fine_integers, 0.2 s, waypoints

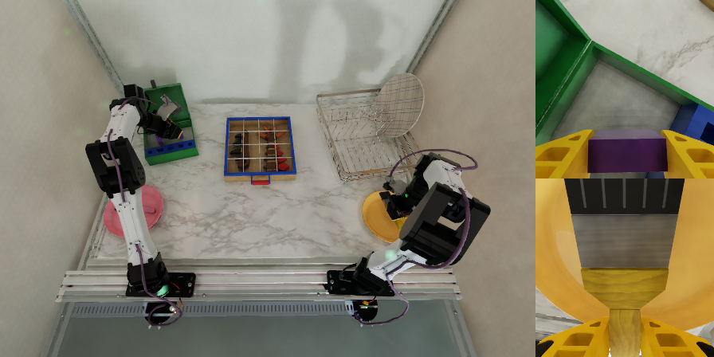R 194 -443 80, -16 2 -99, 18 -98 -5, 18. L 557 333 87, 40 -46 -79, -71 -70 4, 41. Camera -116 -2 854, 51 -2 -86, -1 -100 2
19407,-44296,7985,-30856,-2896,2498,1768,55670,33337,8653,25196,-10355,8378,4073

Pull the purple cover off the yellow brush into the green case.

19467,-46316,3838,-31780,-2576,2885,0,56740,34000,6105,25532,-10692,8881,0
